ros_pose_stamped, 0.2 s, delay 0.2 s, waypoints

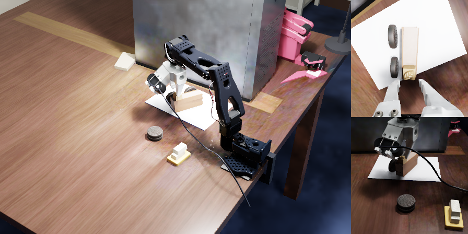R 243 -74 75, 1 -11 -99, -88 48 -7, 27. Camera -382 822 833, 45 -65 -62, -82 -57 0
pose: {position: {x: 0.2432, y: -0.0744, z: 0.0753}, orientation: {x: 0.508, y: -0.859, z: 0.052, w: 0.023}}
gripper: {position: 0.0267}

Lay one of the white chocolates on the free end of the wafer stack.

pose: {position: {x: 0.2317, y: -0.0321, z: 0.0936}, orientation: {x: 0.528, y: -0.847, z: 0.060, w: 0.003}}
